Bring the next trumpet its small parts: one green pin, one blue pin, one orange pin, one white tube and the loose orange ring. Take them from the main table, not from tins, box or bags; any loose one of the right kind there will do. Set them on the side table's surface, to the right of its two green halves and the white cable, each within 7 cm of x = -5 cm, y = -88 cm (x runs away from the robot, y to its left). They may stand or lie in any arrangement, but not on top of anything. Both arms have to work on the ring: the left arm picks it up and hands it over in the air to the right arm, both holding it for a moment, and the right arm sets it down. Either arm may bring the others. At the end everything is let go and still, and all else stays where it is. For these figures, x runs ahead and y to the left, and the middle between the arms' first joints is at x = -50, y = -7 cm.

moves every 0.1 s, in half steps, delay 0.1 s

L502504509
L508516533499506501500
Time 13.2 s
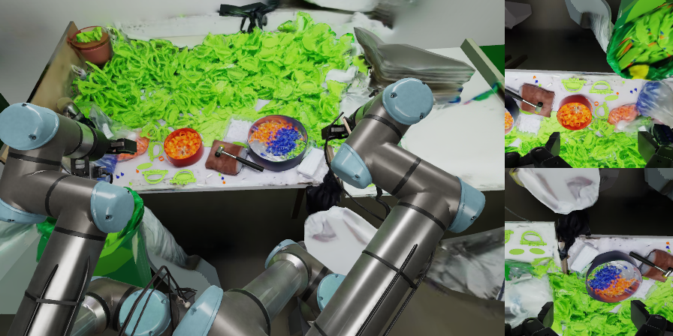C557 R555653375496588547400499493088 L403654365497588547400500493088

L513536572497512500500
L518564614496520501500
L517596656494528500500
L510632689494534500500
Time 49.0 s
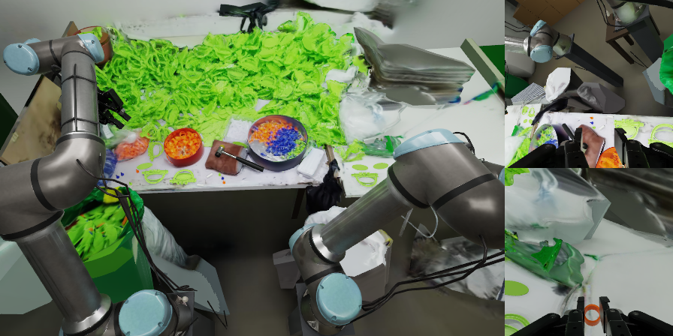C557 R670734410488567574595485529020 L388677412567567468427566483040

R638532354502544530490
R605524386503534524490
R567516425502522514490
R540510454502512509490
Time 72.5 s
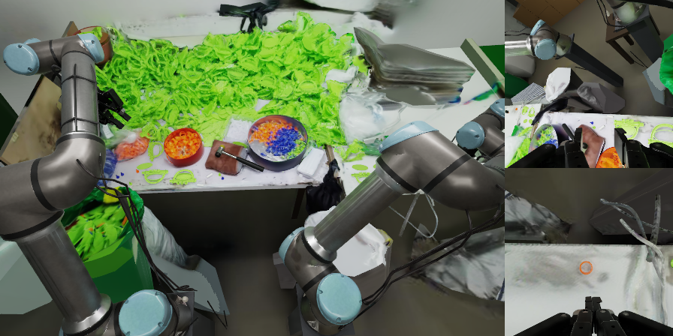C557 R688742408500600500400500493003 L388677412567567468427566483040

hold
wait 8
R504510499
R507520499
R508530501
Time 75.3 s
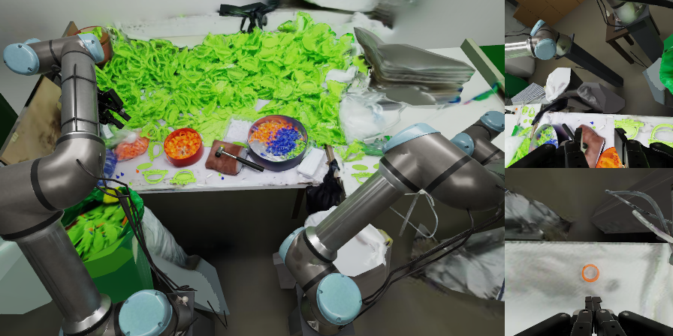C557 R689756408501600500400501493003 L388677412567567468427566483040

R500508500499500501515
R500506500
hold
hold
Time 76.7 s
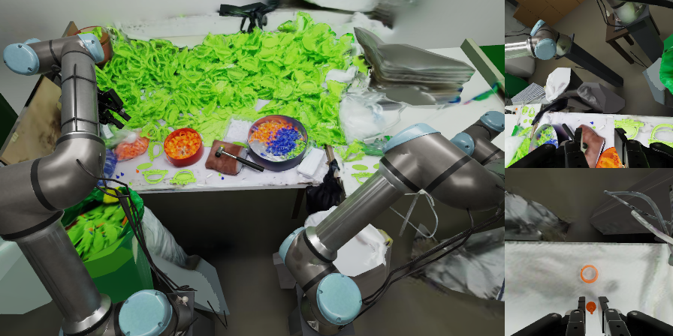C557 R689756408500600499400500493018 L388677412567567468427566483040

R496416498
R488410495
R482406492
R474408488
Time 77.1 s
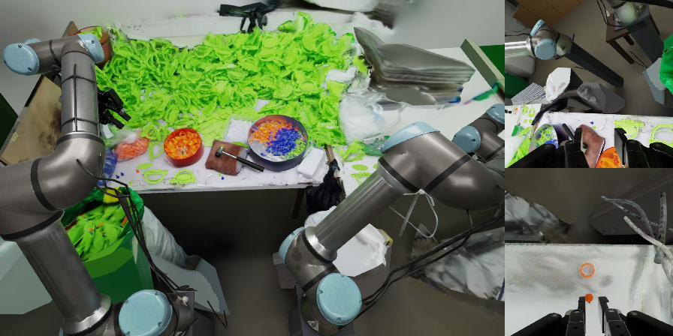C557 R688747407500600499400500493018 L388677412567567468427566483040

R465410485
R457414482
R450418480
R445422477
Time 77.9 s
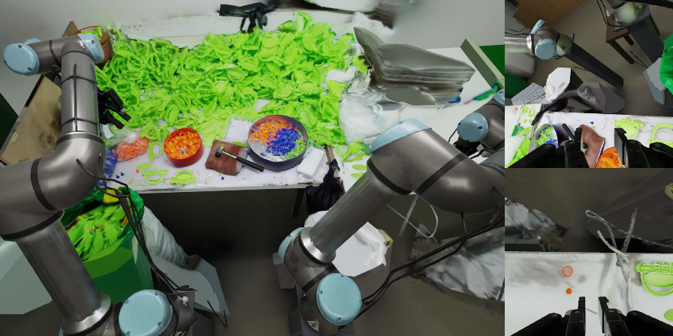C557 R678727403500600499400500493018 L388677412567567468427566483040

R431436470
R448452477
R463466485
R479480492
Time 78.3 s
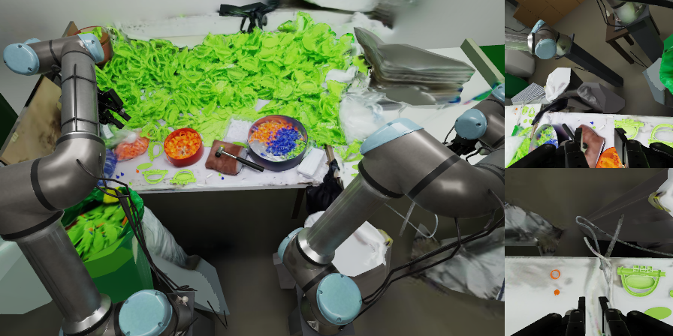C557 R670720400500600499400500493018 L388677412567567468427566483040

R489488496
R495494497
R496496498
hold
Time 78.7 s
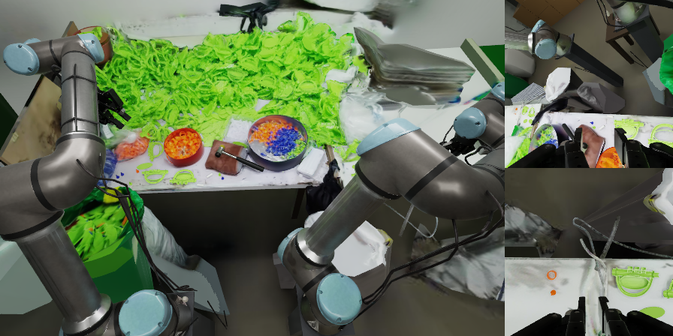C557 R668718399500600499400500493018 L388677412567567468427566483040

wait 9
R492502509
R467504532
R424510568
R366516608
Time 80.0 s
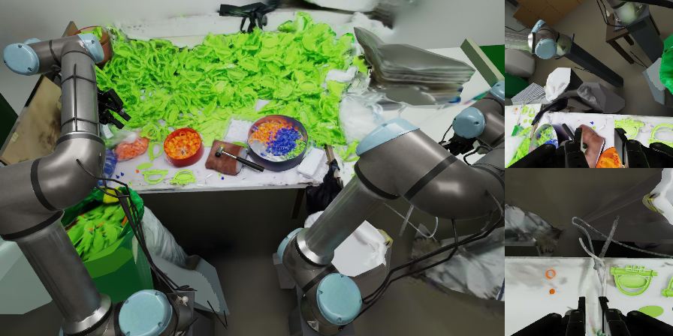C557 R667718400500600500400500493018 L388677412567567468427566483040

R304522644500498500500
R330520621
R282522637
R229526646500496500500
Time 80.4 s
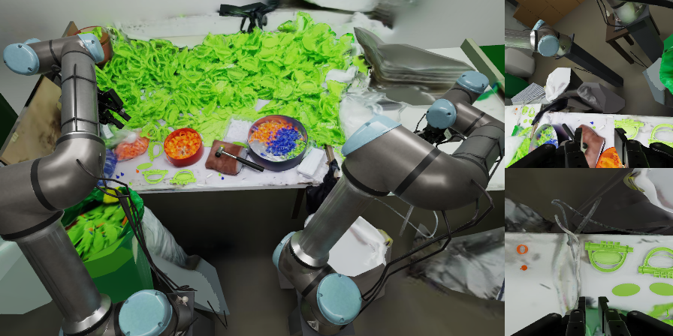C557 R648721415500600500400500493018 L388677412567567468427566483040

R272520616
R212524624
R282516586
R215522589501496499500
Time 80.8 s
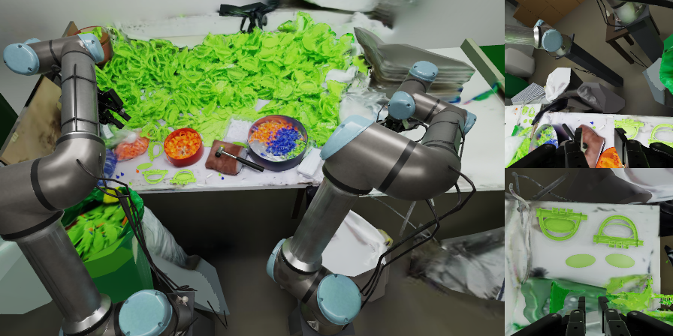C557 R619724431500600499400500491018 L388677412567567468427566483040

R279516561
R206522560
R271516540
R198524532500496500500
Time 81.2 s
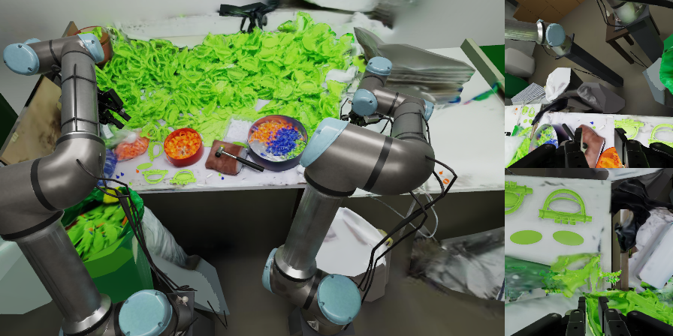C557 R589726440500600500401500490018 L388677412567567468427566483040

R265518518
R197524501
R265516494
R203522472500496500500
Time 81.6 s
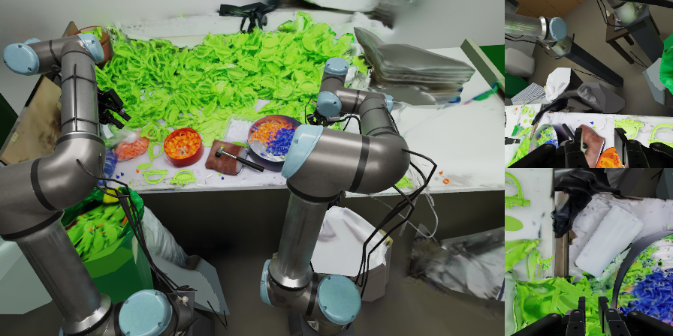C557 R556729443500600500401500489018 L388677412567567468427566483040

R272516472
R217520443
R285516450
R240520423
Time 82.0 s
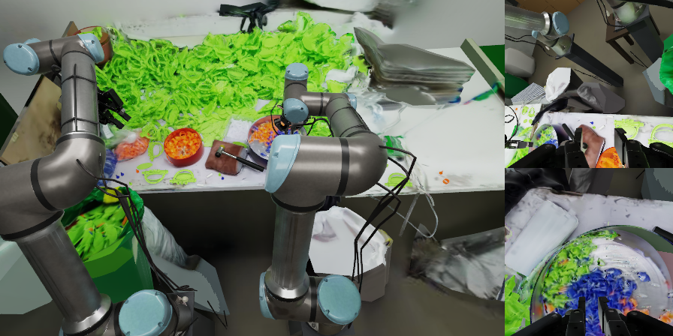C557 R525732440500600500401500487018 L388677412567567468427566483040

R303514437
R268518409500498500500
R249520385500496500500
R298516401
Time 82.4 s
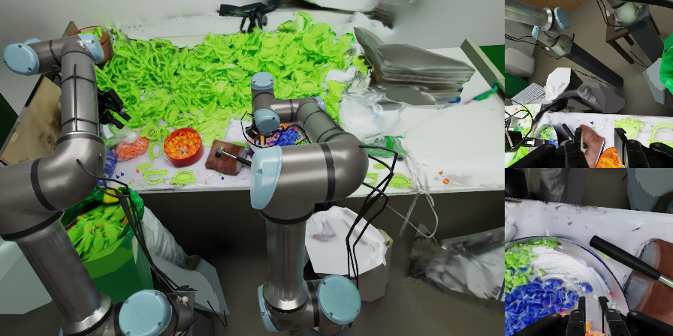C557 R498734432500600500401500487018 L388677412567567468427566483040

R296516387
R316514385
R334514388
R370510407
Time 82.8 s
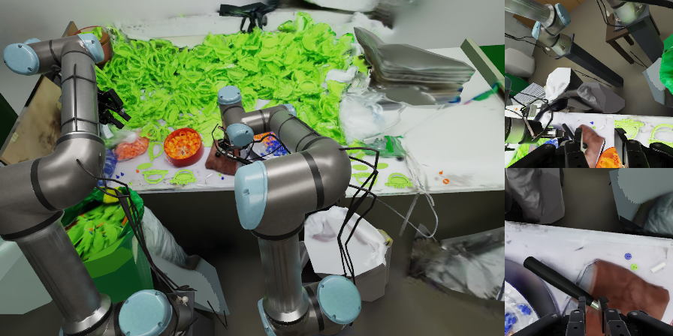C557 R472737419500600499401500485018 L388677412567567468427566483040

R413506435
R449502460
R473500478
R488498489
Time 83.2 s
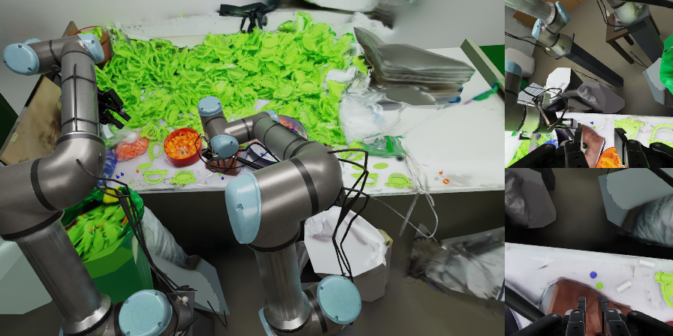C557 R460738410500600500401500485018 L388677412567567468427566483040

R496498496
hold
R504498502
R505498503
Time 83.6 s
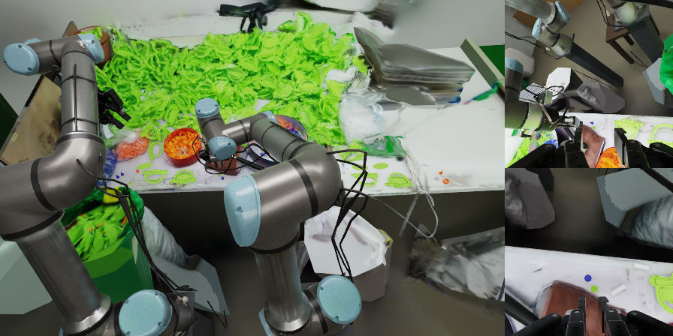C557 R458738409500600500401500485018 L388677412567567468427566483040

R505500503
R505500503
R504500502
hold
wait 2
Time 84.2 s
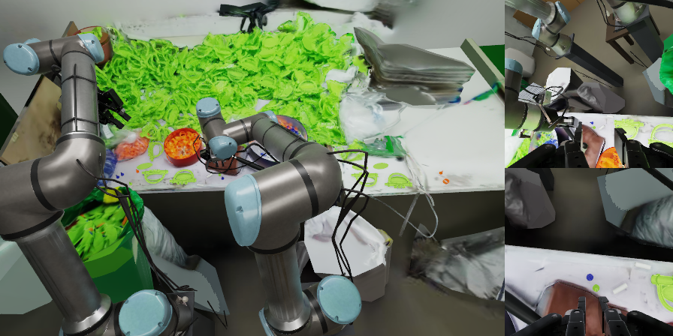C557 R459738409500600500401500485018 L388677412567567468427566483040

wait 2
R501508492
R501514483
R501522477
R502526475
R503532476
R503536479
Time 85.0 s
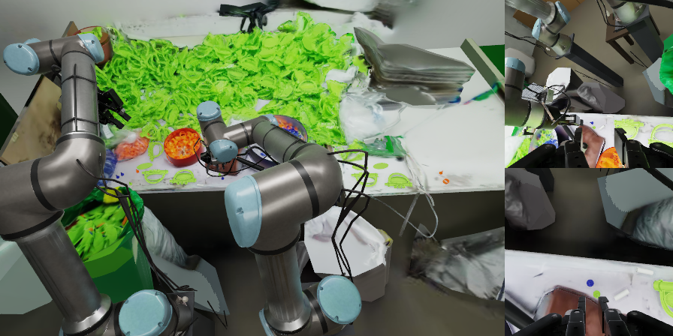C557 R459740407500600499401500485018 L388677412567567468427566483040

R501538483
R501540486
R501544489
R501546492
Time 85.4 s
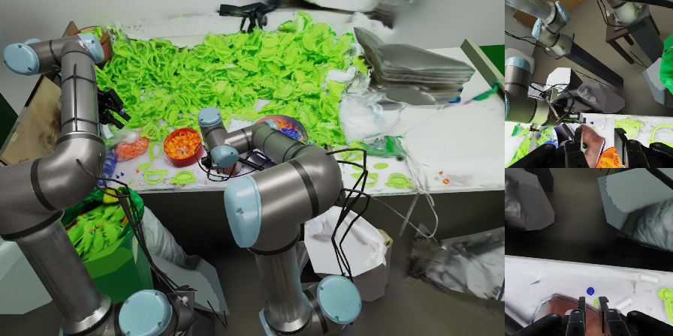C557 R459744405500600500401500485018 L388677412567567468427566483040

R500546494
R499548496
R500548497
R500548497
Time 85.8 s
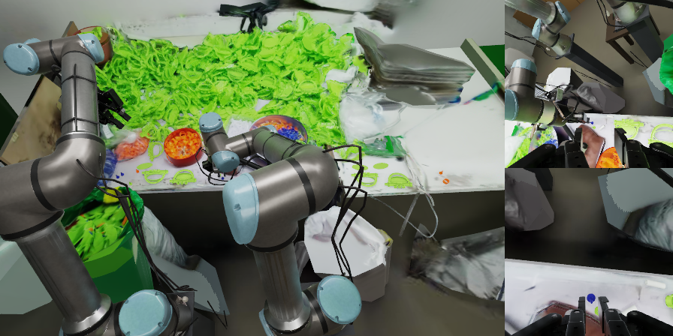C557 R459749404500600500401500485018 L388677412567567468427566483040

R500544497
R499538499
R499530499
R500522500
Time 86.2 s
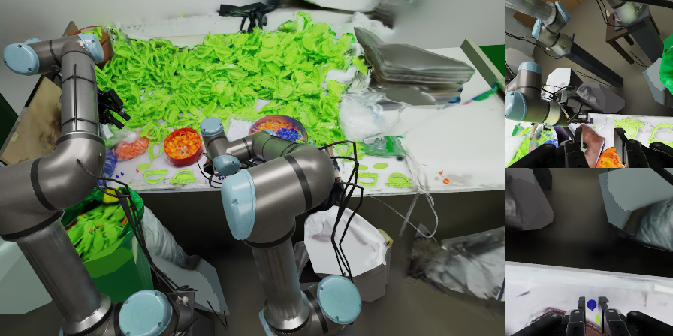C557 R460754404500600500401500485018 L388677412567567468427566483040

R500516500500498500483
R500510500500498500483
R500508500500498500483
R500506500
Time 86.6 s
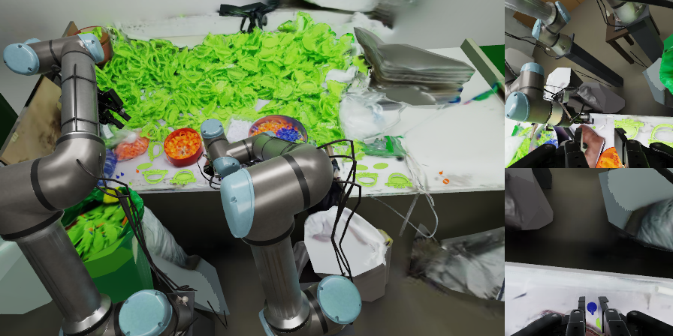C557 R459756404500600500401500485011 L388677412567567468427566483040

R500504500
R500504500
R500504500
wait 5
R500494500
R500486500
R501468499
R501450499
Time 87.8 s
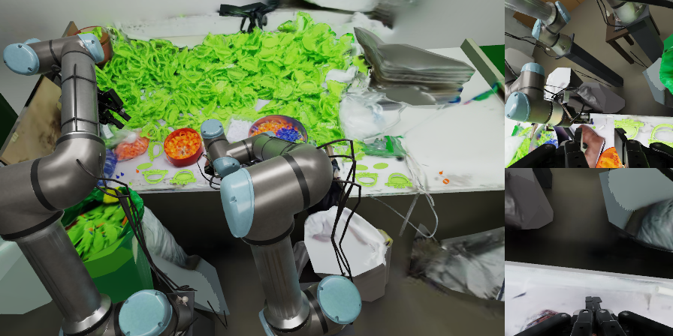C557 R459756403500600500401500484003 L388677412567567468427566483040

R503428500
R506416500
R513408499501502501498
R517404498
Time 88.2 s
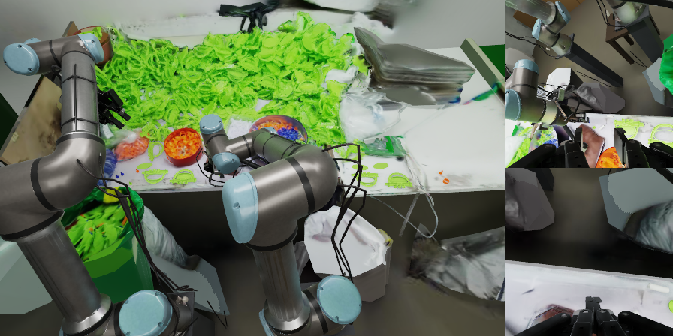C557 R460749403500600499401500484003 L388677412567567468427566483040

R526404496
R534406494500504500498
R543408491
R550412490
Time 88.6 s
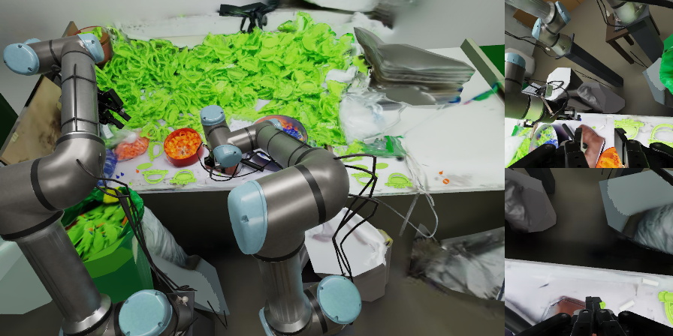C557 R463738403500600500401500485003 L388677412567567468427566483040

R557416489
R562420488
R565424486500504500498
R569428484
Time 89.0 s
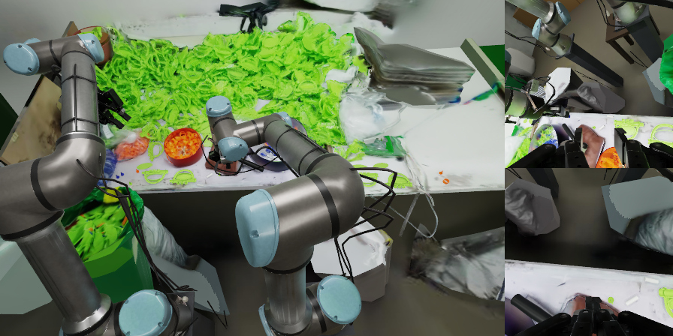C557 R469728401500600499401500486003 L388677412567567468427566483040

R570430483
R572432485
R556448488
R537464491
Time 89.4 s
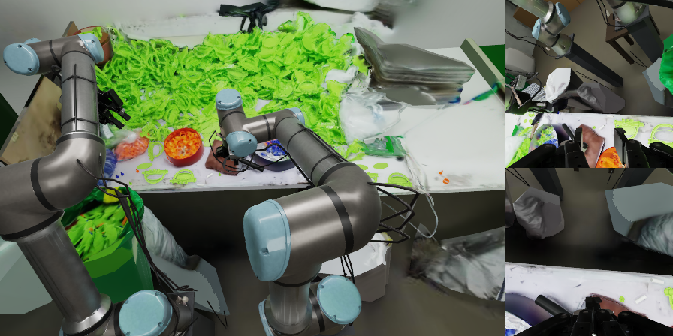C557 R477720400500600499401500487003 L388677412567567468427566483040

R522478494
R511488498
R506492498
R504496499
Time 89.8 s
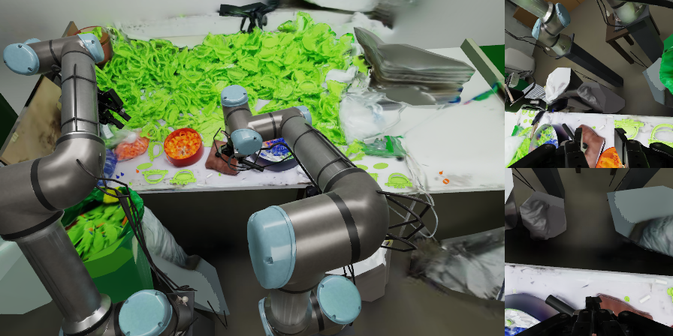C557 R481717399500600499401500488003 L388677412567567468427566483040

hold
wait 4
R508502509
R532504533
R572508570501502499498
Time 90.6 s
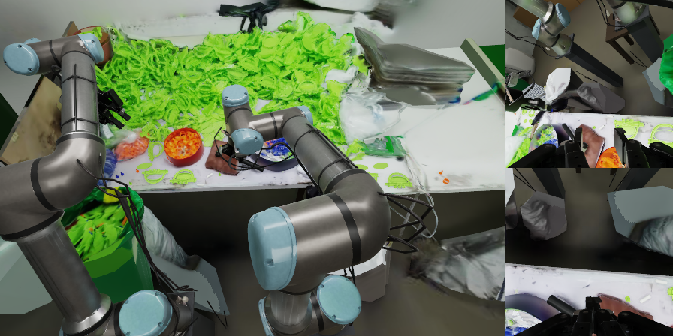C557 R482716399500600499401500488003 L388677412567567468427566483040

R626512613
R689518651
R665516626
R716522642
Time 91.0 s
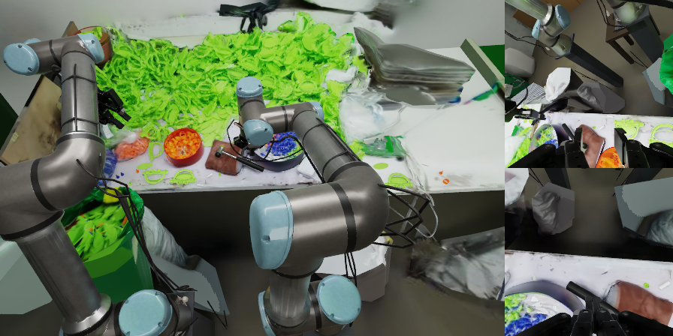C557 R494718410500600500401500488003 L388677412567567468427566483040

R773530649500502500498
R729526620
R794534624
R726526586
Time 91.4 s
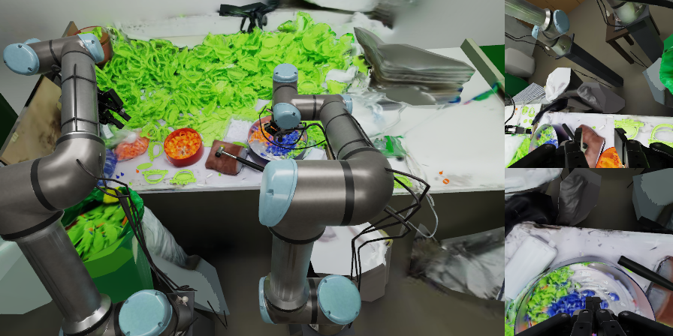C557 R522720427500600500401500489003 L388677412567567468427566483040

R797536585500504500498
R730528558
R808538553
R740530533
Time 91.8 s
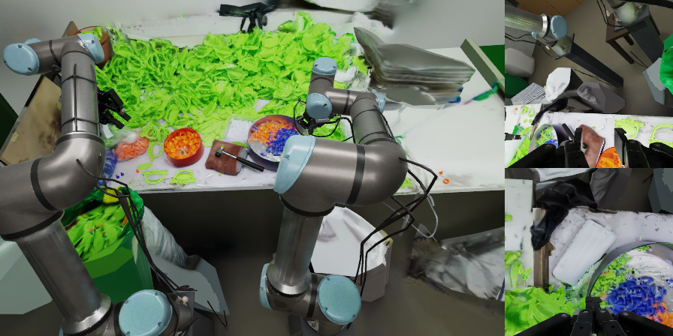C557 R553724437500600500400500490003 L388677412567567468427566483040

R818542518
R746534507
R818544483500502500498
R745534481
